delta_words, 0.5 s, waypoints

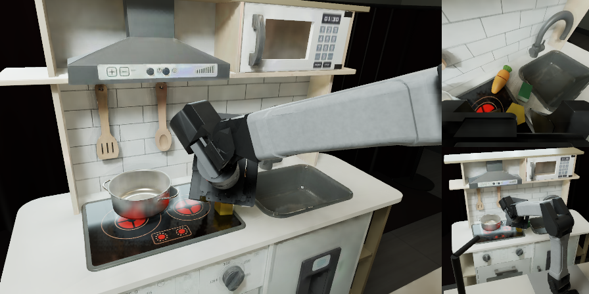R 22 329 496, 12 59 80, 99 0 -15, 67. Camera 355, 2 39 92, 100 -5 0

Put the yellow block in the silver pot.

R tipaway 0 close 67
